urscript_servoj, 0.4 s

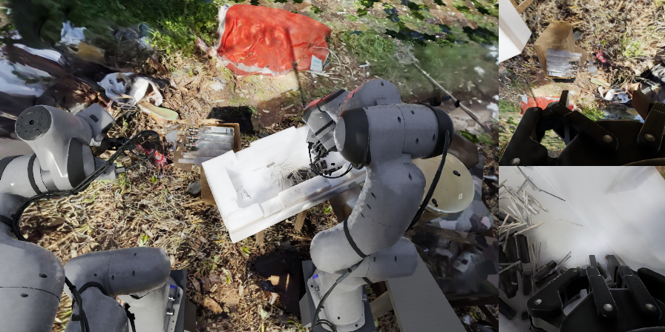R joints -9 14 6 -140 55 162 55, 516 -324 28, 26 26 -93, 91 -39 14, 23. L joints 2 -62 8 -161 3 127 7, 350 353 350, 45 -2 -89, 4 100 0, 89. Camera -197 -28 1084, 53 -1 -85, -7 -100 -2
servoj([-0.1516, 0.2514, 0.1064, -2.4516, 0.9661, 2.8283, 0.9631]) # right
rq_move(188) # right
servoj([0.0402, -1.0765, 0.1348, -2.8156, 0.0545, 2.2087, 0.1230]) # left
rq_move(0) # left

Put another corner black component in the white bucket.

servoj([-0.1568, 0.2788, 0.1152, -2.4410, 1.0011, 2.8400, 0.9280]) # right
